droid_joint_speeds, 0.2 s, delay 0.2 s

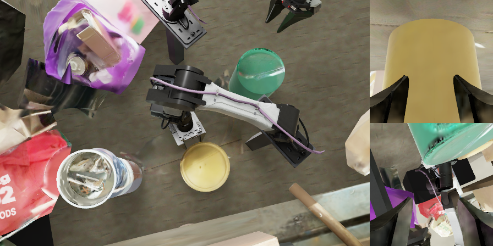R joints 156 156 107 -73 27 -1, -260 -26 290, 61 23 -76, 12 92 38, 53. L joints -56 164 66 -4 -15 48, 187 79 100, 10 31 -95, -96 27 -2, 54. Camera 288 155 1320, -10 -12 -99, -76 65 0

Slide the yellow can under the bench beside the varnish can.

[0.00, 0.00, 0.00, 0.00, 0.00, 0.00, 0.39, 0.35, 0.03, -0.09, 0.28, -0.08, 0.27, 0.39]
